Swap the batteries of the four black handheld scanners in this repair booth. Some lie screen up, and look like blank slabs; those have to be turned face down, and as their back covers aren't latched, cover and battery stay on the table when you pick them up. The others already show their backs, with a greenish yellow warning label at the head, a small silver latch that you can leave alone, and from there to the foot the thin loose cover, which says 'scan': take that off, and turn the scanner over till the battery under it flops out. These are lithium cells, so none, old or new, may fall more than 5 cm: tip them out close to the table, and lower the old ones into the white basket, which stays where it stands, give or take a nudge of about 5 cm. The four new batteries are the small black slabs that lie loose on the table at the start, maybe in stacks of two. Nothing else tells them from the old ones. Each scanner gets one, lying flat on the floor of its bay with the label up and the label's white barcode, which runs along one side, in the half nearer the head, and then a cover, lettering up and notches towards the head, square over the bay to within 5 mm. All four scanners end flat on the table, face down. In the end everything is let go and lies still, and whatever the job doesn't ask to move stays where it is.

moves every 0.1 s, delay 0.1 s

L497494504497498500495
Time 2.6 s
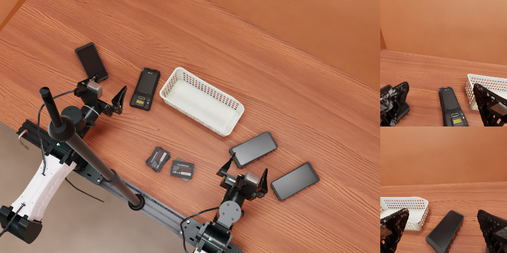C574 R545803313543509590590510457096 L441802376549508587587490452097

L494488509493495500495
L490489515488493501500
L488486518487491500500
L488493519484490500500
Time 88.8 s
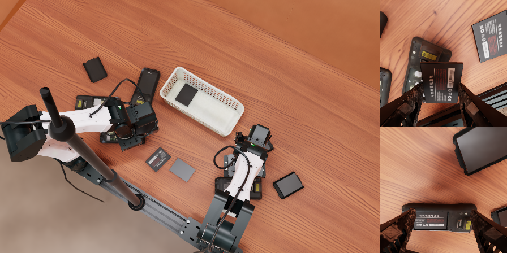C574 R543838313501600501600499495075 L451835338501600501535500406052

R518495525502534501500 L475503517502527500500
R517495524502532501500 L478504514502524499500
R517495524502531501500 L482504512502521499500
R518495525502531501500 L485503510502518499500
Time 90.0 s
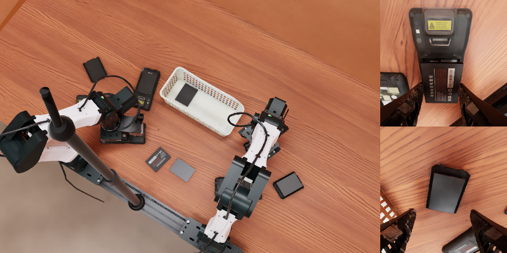C574 R556839333501600502561501421075 L439842345499600500499500400052

R510501512501515501500 L498504501
R510501511501511501500 L499502502
R507503505500508501500 L499501502
R504504501500505501500 L499501502
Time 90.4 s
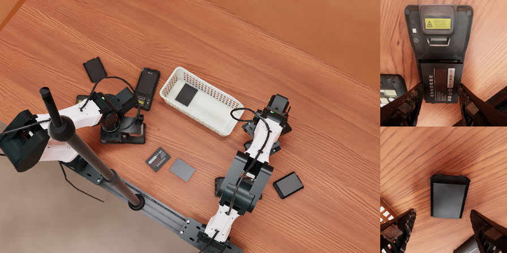C574 R557841336501600502550501413075 L439843345499600500499500400052

R503505498499503501500 L499500502
R502507497499502502500 L499500502
R501509495498502502500
R501509495498502502500
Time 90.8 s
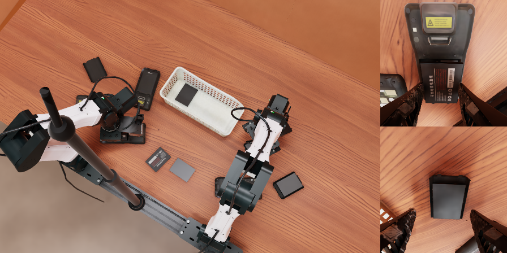C574 R557841336501600502548501412075 L438843345499600500499500400052

R501510495
R502511496
R502510496
R502508496
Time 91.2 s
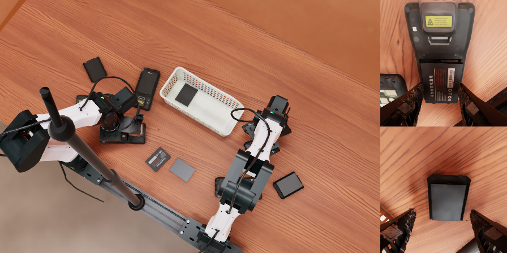C574 R557843335500600501548501412075 L438843345499600500499500400052

R502506497
R502505497
R502505497
R502505497
R502504498
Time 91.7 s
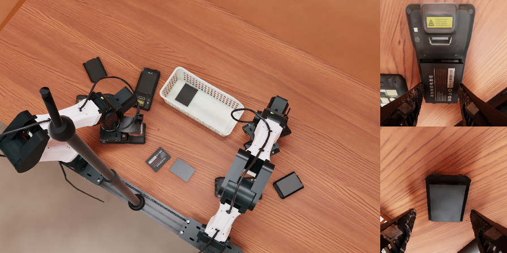C574 R557844335500600501547500412075 L438843345499600500499500400052

R501503499
hold
hold
hold
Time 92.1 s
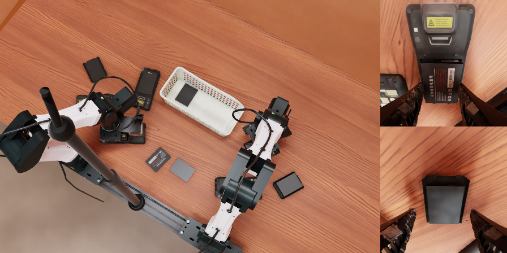C574 R557844334499600500546500411075 L438843345499600500499500400052

hold
R501503500 L500501500
R501506499 L500502500501499500500
R500508498500501500500 L500502500501498499500
R499506498
R499505498
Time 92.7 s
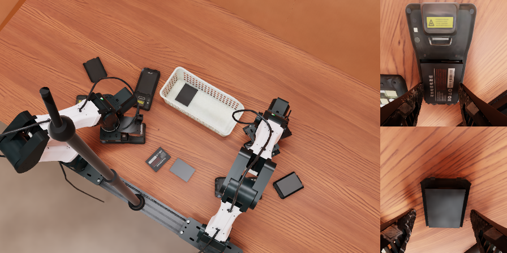C574 R558846334499600501546501411075 L439843345500600501499501400052

R500506499
R500505498
R500503498
hold
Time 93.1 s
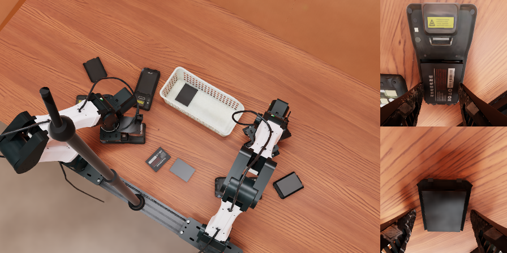C574 R558848334499600500545501411075 L439843346500600501500501400052

hold
hold
L500501500500500501514
L500501500500500501510
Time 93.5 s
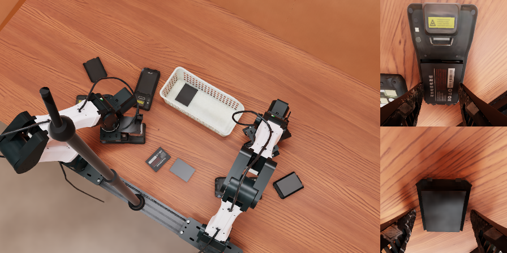C574 R558848334499600500545501411075 L439843346500600501500501400054

L500501500500500501505
hold
hold
hold
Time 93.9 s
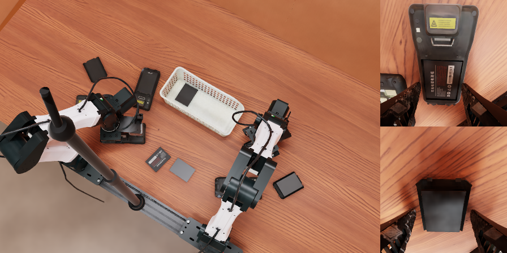C574 R558848334499600500545501411075 L439844346501600501501501400062

hold
hold
hold
hold
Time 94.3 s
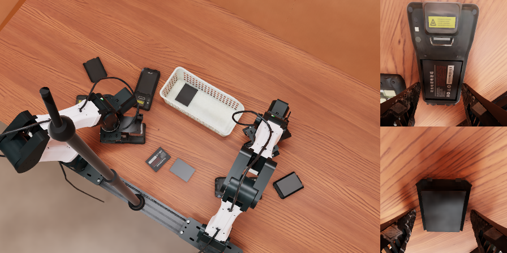C574 R558848334499600500545501411075 L438844345500600501501501400062

hold
R500500500500500500470
R500500500499500500470
R500500500500500500486
R500500500500500500494
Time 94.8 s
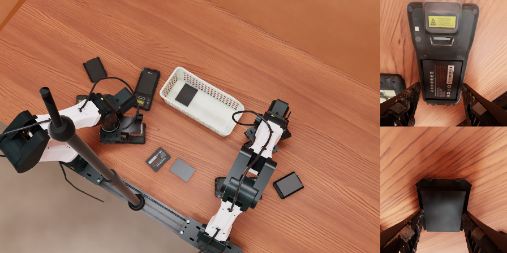C574 R558848334499600500545501411052 L438844346500600501501501400062

R500500500500500500494
R500500500500500500494
R502486505502500499504 L507492501501499498500
R503472510505500497500 L514484501502498496500
R506458516508500496500 L521477502503497495500
R508457520510500495500 L520478505504496494500
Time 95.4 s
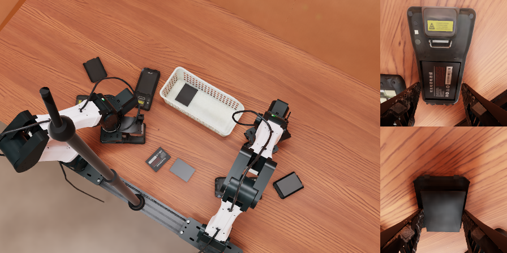C574 R557847333498600498545499411052 L440842345500600501501501400062

R505447522511498494500 L525483496502491496510
R498443519508496495500 L530487485499486498510
R499453516507497496500 L525490488498487499505
R496452520509495495500 L526493487498481499500
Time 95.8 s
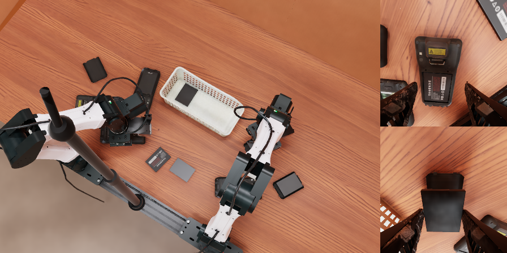C574 R558837335499600501546501411052 L448838343503600503506503400071

R492450518507494496500 L531494483498478498500
R492455516507495496500 L526494486498482498500
R492451521509493496500 L528494486498478498500
R488448519508492496500 L534494483498475497500
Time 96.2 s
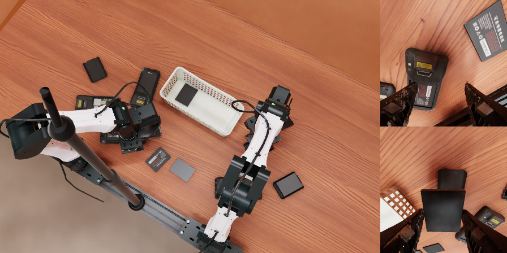C574 R555828338500600501549501413052 L455838338501600501521501402071

R481457524505489497500 L539495480498472497500
R476469529504486498500 L539495480498469497500
R471480532503484498500 L535497482498469498500
R468491533502483499500 L532499484498470498500
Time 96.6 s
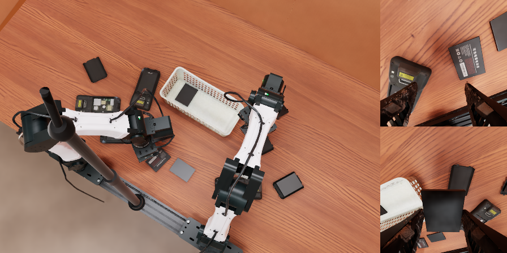C574 R549819344500600502557502418052 L465838331501600501543501410071

R466494532501482499500 L527500486498474498500
R466492533502482499500 L523501488498478498500
R467494533503483499500 L520500490498482498500
R467498532504484499500 L518500492499485498500
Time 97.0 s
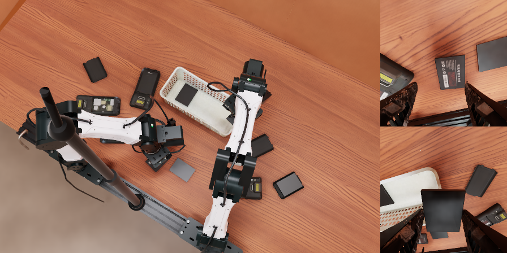C574 R539819353499600501571501429052 L472840327501600501563500423071

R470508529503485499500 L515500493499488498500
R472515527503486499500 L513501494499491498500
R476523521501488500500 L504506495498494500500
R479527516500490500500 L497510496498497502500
